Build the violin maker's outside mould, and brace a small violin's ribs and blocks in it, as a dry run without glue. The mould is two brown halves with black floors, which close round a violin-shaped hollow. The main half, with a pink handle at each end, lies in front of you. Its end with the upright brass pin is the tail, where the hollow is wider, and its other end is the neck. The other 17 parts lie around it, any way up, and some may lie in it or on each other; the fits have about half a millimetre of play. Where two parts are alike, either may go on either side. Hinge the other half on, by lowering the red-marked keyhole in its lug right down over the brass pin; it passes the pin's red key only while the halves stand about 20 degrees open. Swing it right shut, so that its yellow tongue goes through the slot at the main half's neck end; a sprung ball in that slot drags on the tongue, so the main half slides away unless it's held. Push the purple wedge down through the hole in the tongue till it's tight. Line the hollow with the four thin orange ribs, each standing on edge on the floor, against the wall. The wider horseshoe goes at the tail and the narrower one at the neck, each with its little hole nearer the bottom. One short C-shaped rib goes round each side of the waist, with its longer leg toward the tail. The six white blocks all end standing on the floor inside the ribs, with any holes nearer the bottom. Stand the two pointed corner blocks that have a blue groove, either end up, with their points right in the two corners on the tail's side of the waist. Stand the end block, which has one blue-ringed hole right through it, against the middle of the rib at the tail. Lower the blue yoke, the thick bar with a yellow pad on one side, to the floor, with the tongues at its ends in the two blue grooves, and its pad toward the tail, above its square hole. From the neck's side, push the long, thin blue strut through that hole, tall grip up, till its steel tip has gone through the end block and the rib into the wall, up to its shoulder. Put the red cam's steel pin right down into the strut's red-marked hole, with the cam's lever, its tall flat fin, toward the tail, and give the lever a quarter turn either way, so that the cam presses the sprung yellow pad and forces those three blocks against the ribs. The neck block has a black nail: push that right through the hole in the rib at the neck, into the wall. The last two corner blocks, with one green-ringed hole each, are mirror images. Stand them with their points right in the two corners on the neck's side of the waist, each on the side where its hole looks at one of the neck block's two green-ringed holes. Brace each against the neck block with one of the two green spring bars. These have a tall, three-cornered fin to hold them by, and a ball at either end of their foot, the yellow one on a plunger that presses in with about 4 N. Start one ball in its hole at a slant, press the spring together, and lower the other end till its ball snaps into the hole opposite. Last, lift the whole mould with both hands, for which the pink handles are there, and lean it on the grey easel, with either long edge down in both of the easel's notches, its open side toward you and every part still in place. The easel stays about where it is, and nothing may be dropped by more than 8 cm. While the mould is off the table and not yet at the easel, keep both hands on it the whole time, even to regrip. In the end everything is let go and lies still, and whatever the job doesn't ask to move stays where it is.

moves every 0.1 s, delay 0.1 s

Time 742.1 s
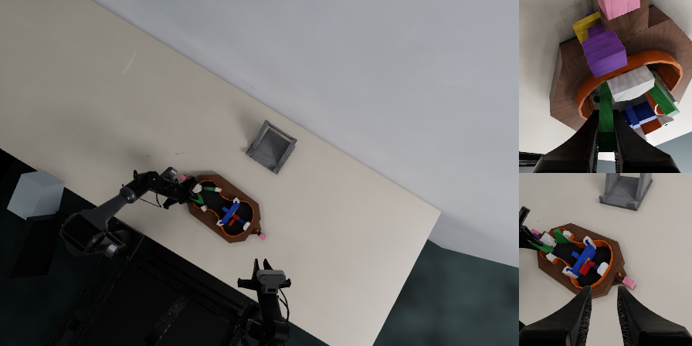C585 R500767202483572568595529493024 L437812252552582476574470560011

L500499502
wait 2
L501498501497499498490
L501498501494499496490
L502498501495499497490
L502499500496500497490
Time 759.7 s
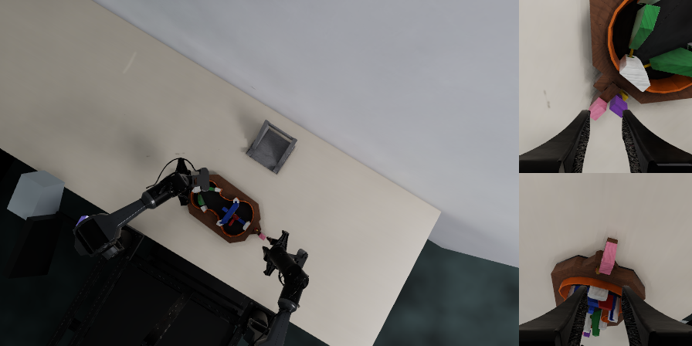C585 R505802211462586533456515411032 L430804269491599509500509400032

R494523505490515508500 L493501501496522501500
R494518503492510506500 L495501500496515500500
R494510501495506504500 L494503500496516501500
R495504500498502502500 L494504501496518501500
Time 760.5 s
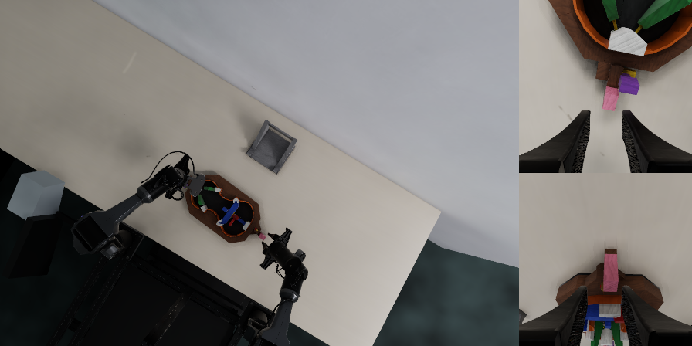C585 R505809213462587531440503420032 L425805273491599508454503411032

R496501498 L497508497497508500500
R496501499 L497509497497508500500
R496501499 L497510498497509500500
R496501499 L497509498497507500500
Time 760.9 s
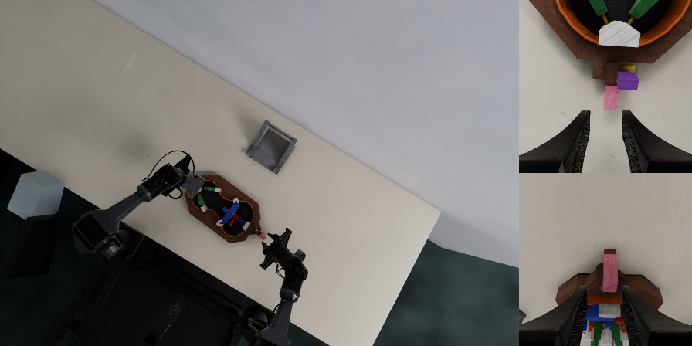C585 R505809213462587531440503420032 L424807274491599507444501417032

R496501498 L498506497497504500500
R496501499 L499504496
R497501499 L500502495
R497501499 L500502495
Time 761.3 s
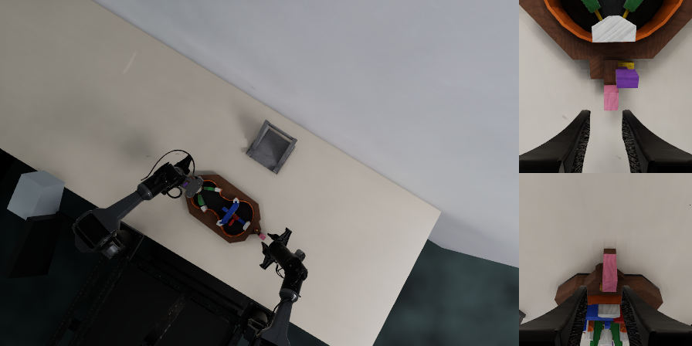C585 R505809213462587531441503420032 L423808274490599507439500421032

R497501499 L500502495
R497501499 L500502495
R497501499 L500502495
R498501499 L500502495
R499501499 L500501496
R499500499 L500501497
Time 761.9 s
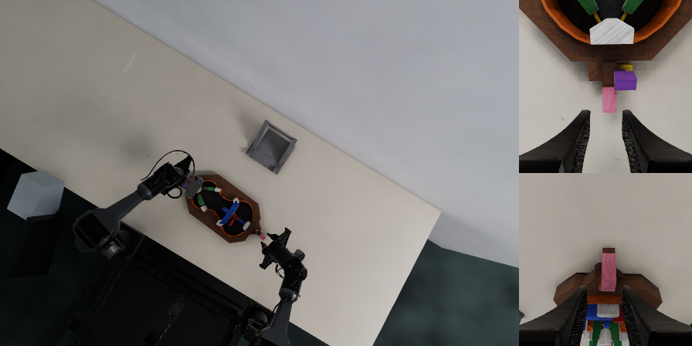C585 R504809213461587531441502419032 L423809274491599506440499420032

hold
hold
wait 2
R496506500 L499507499
R493512501 L499513499
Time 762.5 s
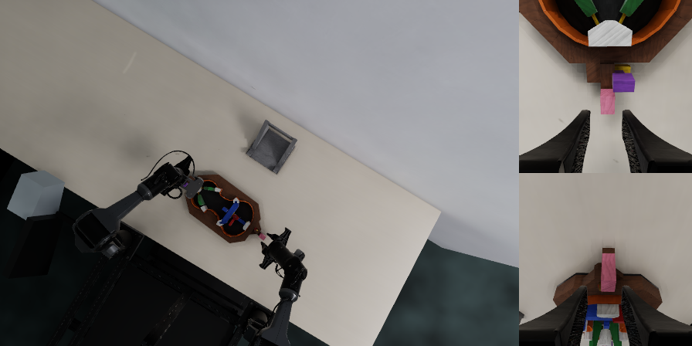C585 R504809213461587531441502419032 L423809273491599505440499420032

R494511502 L500512500
R496511504 L500513501
R497510505501500500500 L500512501
R497510505 L500511501
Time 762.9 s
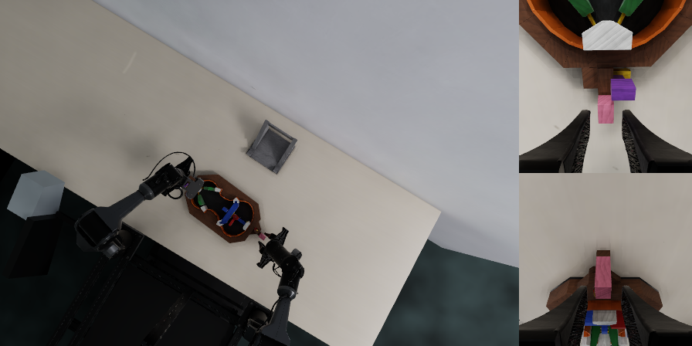C585 R502813214460587530440500420032 L423813273491599505440498420032

R497509504 L499510501
R497508504 L499509502
R498508504 L499509502
R498508503 L499508502
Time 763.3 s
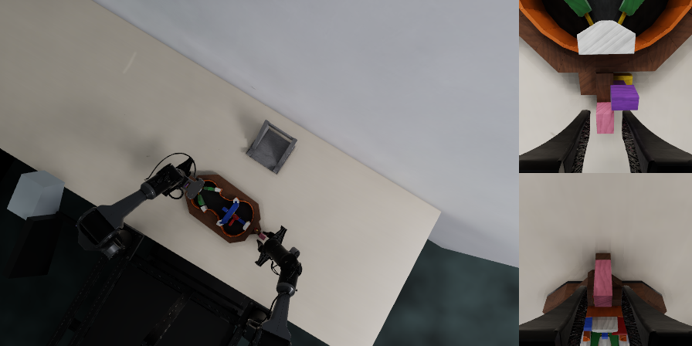C585 R500816215460586530440500420032 L423816273491600504439498420032

R498507503 L499508501
R499505502 L499505501
R500503502 L499503501
R501501501 L500501502
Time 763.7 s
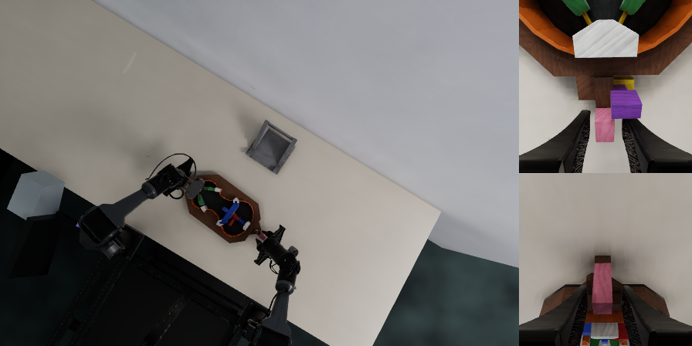C585 R499818215460586530440500420032 L423819273491600504439498421032

hold
R501501501500500499468 L500500502500499500468
R501501501500500499468 L500500502501499500468
R501501501500500499482 L500499502501499500482
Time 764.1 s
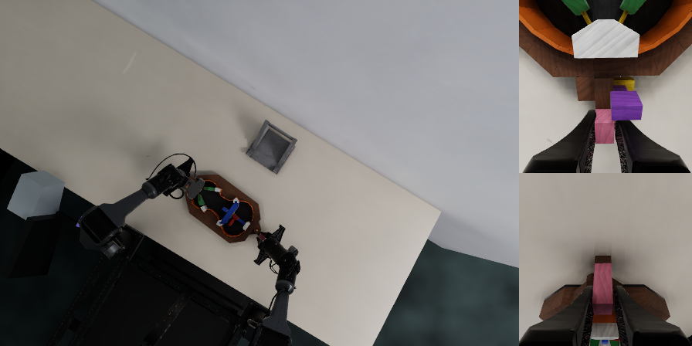C585 R499818215460586531440500420017 L423819273491600504440498420018

R501501500500499499486 L499499501500500500485
R501501500500499499485 L499500501500500500485
R501501501500499499485 L500500501500500500485
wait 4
R501498502 L501497502
R500495503501500500490 L502495502
R500493504 L503493503
R500492505 L504492505
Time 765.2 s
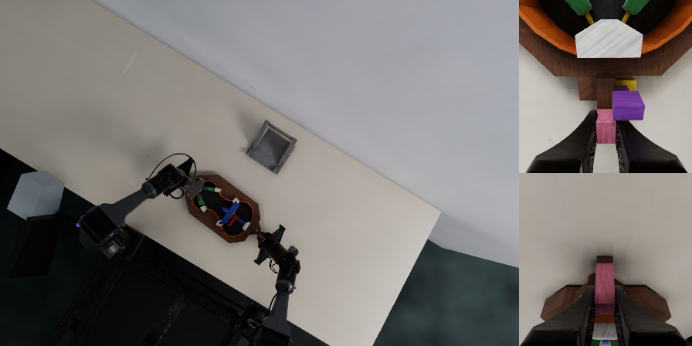C585 R499818215460587530440500420016 L423819273491600504440498420016

R500486505 L504486504
R501481505 L504481503
R501477505504500498490 L505476502504500497490
R501473505507500496490 L506472502507500495490
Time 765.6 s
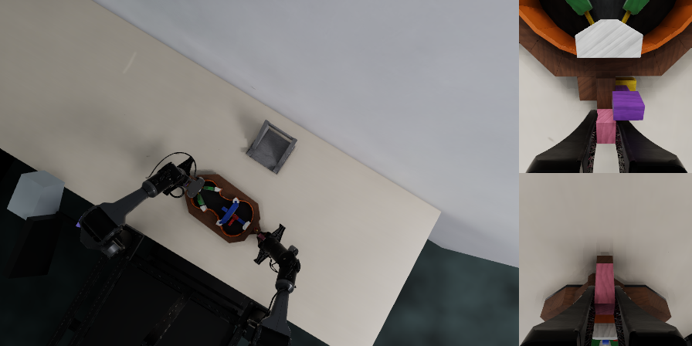C585 R499816216460587529440499420016 L423818273491600503440497420016

R502470506510500494490 L506468503510500493490
R503470506511499494490 L506467503511499493490
R505471508512499493490 L508468505512499492490
R507470510513500492490 L510468507513499491490
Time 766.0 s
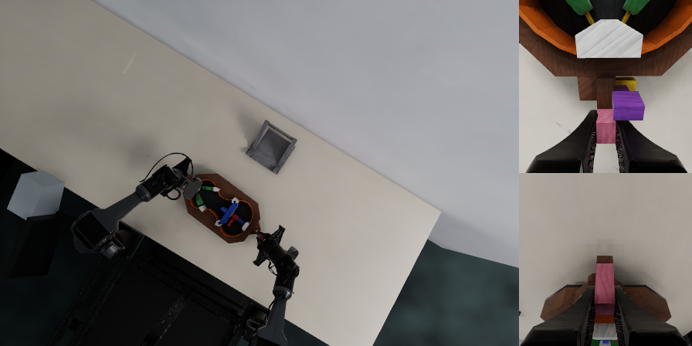C585 R499810216463587534440506420016 L423812273495599509440504420016

R509469513514500491490 L512467511514500491490
R511468516515500491490 L514466513514500490490
R514467518515500491490 L516465515514499490490
R516467520515500491490 L518464517515499489490
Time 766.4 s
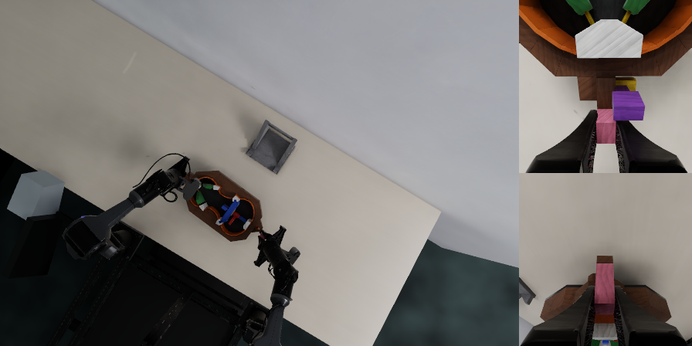C585 R501804218469585542441518421016 L424806275501598519441516421016

R519465523516500490490 L520462519515499489490
R521463525517499489490 L522461522516499488490
R522462527517499489490 L524459524517499488490
R524460529518499489490 L526457526517500487490
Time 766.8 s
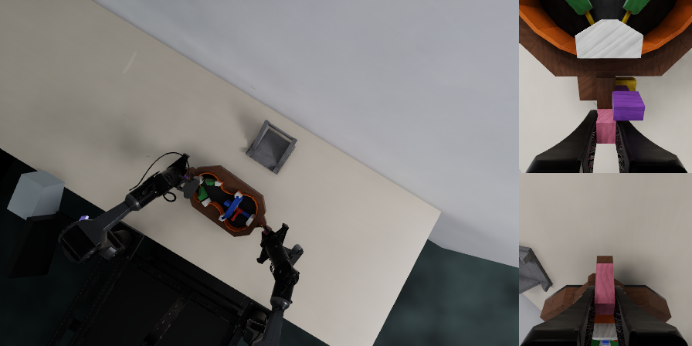C585 R505799223474583550444529423016 L427800279507596529444528422016

R524462530518499489490 L527459528517500487490
R525464530518499489490 L528461529517500487490
R526467531518499489490 L528464529517500487490
R526469532517499489490 L529466530517500487490
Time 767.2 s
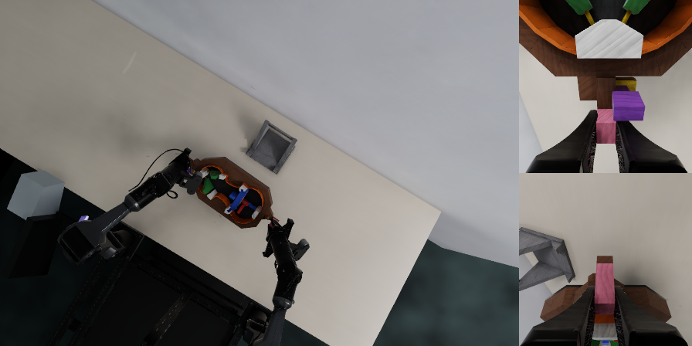C585 R510794230480578560447543427016 L433794286514590540447541426016

R527471532517499489490 L531468531517500487490
R527471532517500489490 L532468532516501487490
R527471532517500489490 L531468533516500487490
R527470532516500489490 L530468533516500487490
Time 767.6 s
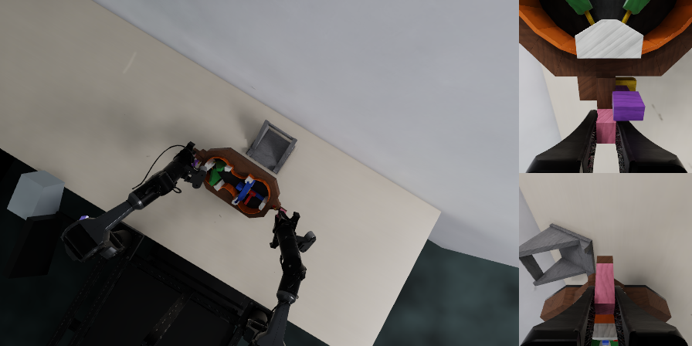C585 R517792239485571568452555432016 L439791294520584551451554431016

R527469533516499489490 L530468532515500487490
R526468533515499489490 L531468532515500488490
R526469532515499490490 L531468531514501488490
R526468531515500490490 L530468531514501488490
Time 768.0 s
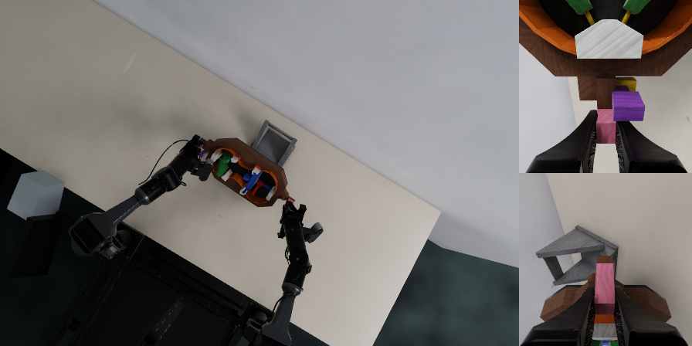C585 R524790248490565575456565438016 L445790302525577559456563437016

R525468530514499491490 L530468530513501489490
R524467530513499491490 L530467529513501489490
R524467529513499492490 L529466528512501490490
R523467528512500492490 L527466528511501490490
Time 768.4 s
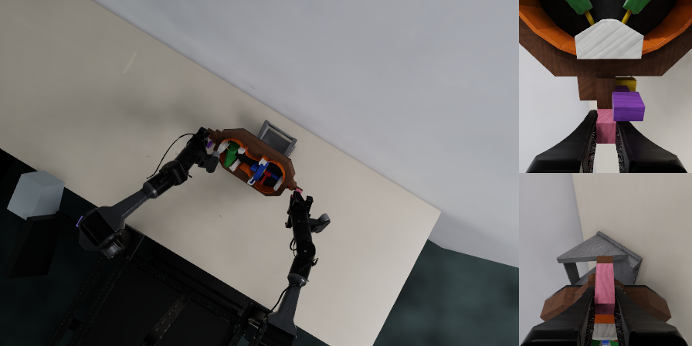C585 R531789257493559580460572443016 L452789310529570565460571442016

R522467526511500493490 L526466527510502491490
R522467525510500493490 L526466525510502491490
R521467524510500494490 L525465524509502492490
R521467522509500494490 L525465522508501492490
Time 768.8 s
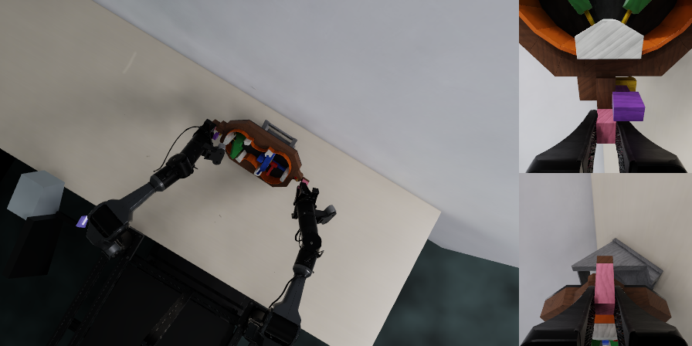C585 R536789264495556583463576447016 L457788318531566569462575445016

R520467520508500495490 L524464520507502493490
R518467517507500496490 L521465517506502494490
R513469512506500496490 L517465512506502495490
R512469510506500496490 L516466509506502495490
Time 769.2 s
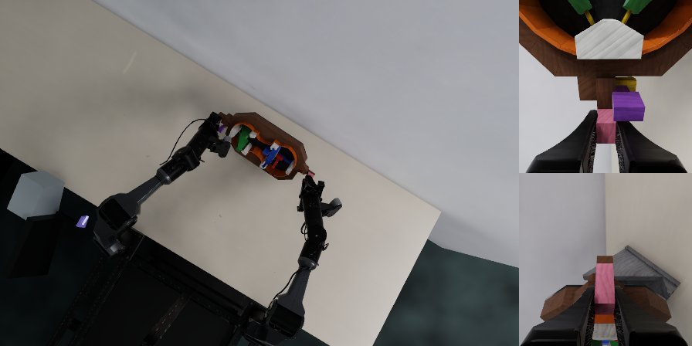C585 R541788270496554584463577448016 L462788324532564570463576447016

R512468509507500496490 L515466508506501494490
R512468509507500496490 L514465509506501494490
R509468506507500496490 L512465507506501494490
R509468506506500496490 L512465507506501494490
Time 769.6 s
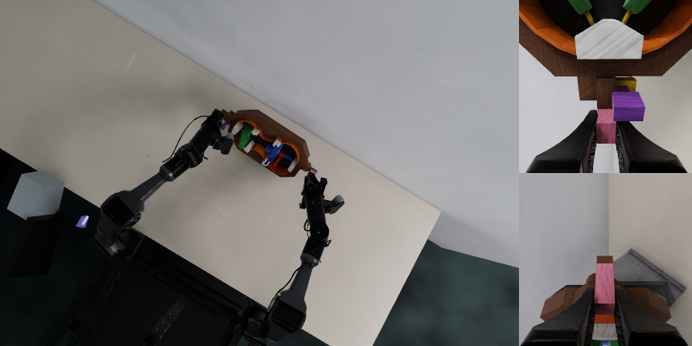C585 R543788272495554584463577448016 L464788326532564570463576447016

R510467507506500496490 L513465507506501494490
R509467507506500496490 L512465506506501494490
R508468505507500496490 L511464505506502494490
R507468505507500496490 L510464505506502494490
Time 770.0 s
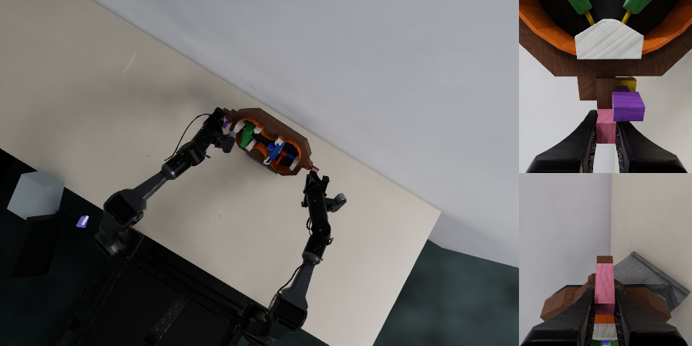C585 R544788274495554584464577448016 L465788327532565570463576446016

R506468504507499496490 L510464504506502494490
R506467504507499496490 L509464504506502494490
R506466503507500495490 L509463503507502494490
R506465502507500495490 L509464502507502494490
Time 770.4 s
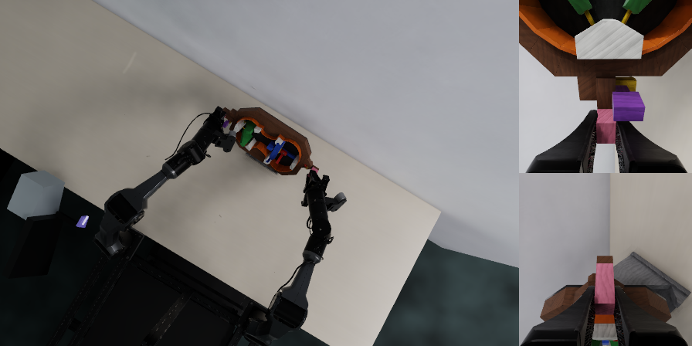C585 R544789274495555584463577448016 L465788328531565569462575446016

R506466502507500495490 L510464502507502493490
R505466502507499495490 L510464502506502493490
R505466502507500495490 L510464502506501493490
R506466502507500495490 L510464502506502493490
R506465502507500495490 L509464502507502493490
R505466502507499495490 L509464502507502493490
R505466502507499495490 L510464502507502493490
R505466502507500495490 L510464502506501493490
R506466502507500495490 L510464502506501493490
R506465502507500495490 L510464502506502493490
R505466502507499495490 L509464502506502493490
R505466502507499495490 L510464502507502493490
R505465502507500495490 L509463502507502494490
R506465502507500495490 L509463502507501493490
R506466502507500495490 L510464502506502493490
R505466502507499495490 L510464502506501493490
R505466502507499495490 L510464502507502493490
R505466502507499495490 L509463502507502493490
R506466502507500495490 L509464502506501493490
R506465502507500495490 L510464502506501493490
R506466502507500495490 L509463502507502493490
R506466502507500495490 L509464502507502493490
R506466502507500495490 L510464502506501493490
R507466503508499494490 L511465503507501492490
R508466504509499494490 L513465504508501492490
R510469504509499493490 L514469504509501491490
R511472505509499492490 L515472504509501490490
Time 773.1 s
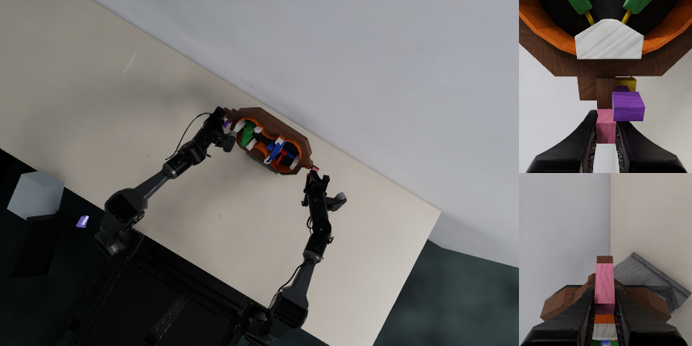C585 R545789275495554584463577448016 L466788328531564570462576447016

R509476504509499493490 L513477504508501491490
R506480504508499494490 L511480504507502492490
R505483502507500495490 L509481503506502493490
R505484502506500495490 L509482502506502493490
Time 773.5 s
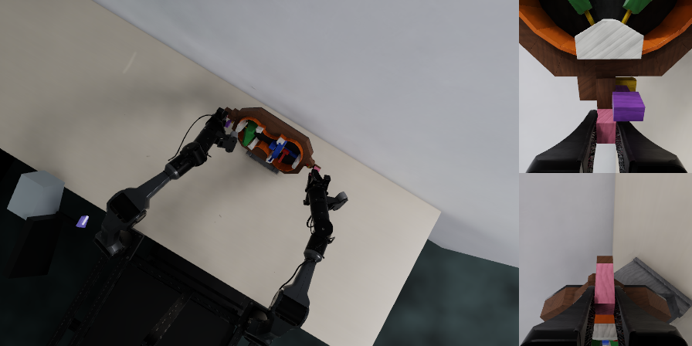C585 R546791275496552585465579450016 L467791329533562571464578449016

R505483502506500495490 L509481502506502493490
R505482502507500495490 L509480503506502493490
R505481502507500495490 L509478503506502494490
R505481502507500496490 L509477503506502494490
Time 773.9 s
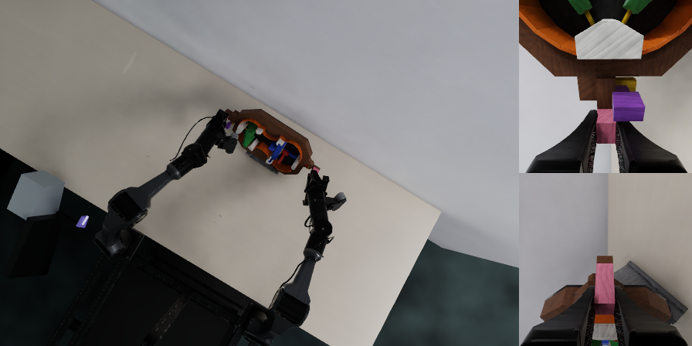C585 R546795275496552585466580450016 L467795328533562571465578449016

R505479503506500496490 L509477503506501494490
R506479503506500495490 L509477503506501494490
R505481502506500496490 L508478502505501494490
R504483502505500497490 L507480502504501495490
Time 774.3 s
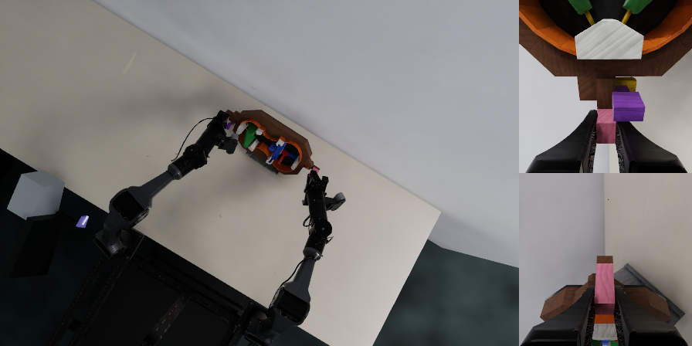C585 R546798275497552586466580450016 L467798328533561572465579449016

R503486502504500497490 L506482502504501496490
R503487502504500498490 L505483502503501496490
R503487502504500498490 L505484501503501497490
R503491501503500498490 L504488501503501498490
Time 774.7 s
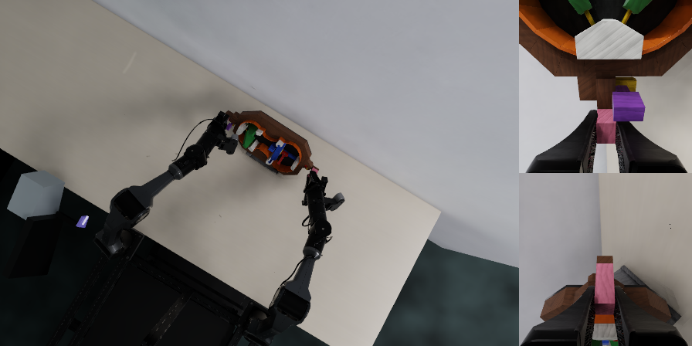C585 R546800275497552585466580450016 L467800328533561572465579449016

R502495501501500499490 L504492501501501499490
R503498502500500500490 L504495501500501500490
R503500502499501501490 L503497502499501501490
R503502501 L503499501
